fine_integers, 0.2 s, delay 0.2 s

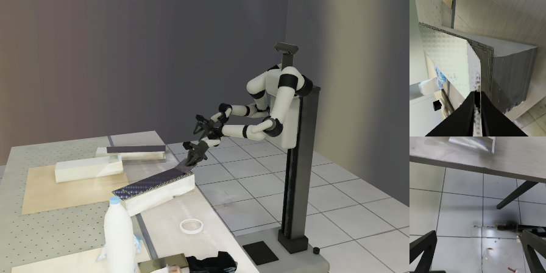R 429 -284 89, 73 -13 -67, 3 -98 22, 89. L 618 110 106, 76 30 -57, -52 -22 -82, 6. Base. Camera 1137 1726 868, -33 -88 -34, -94 35 0
42858,-28442,8948,27066,1630,11613,8944,61832,11040,10625,-18796,12532,-6719,627,0,0,0

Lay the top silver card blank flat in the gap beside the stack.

42860,-28426,8943,27066,1636,11618,8934,61173,11484,12287,-18473,12268,-6667,0,-19,0,1
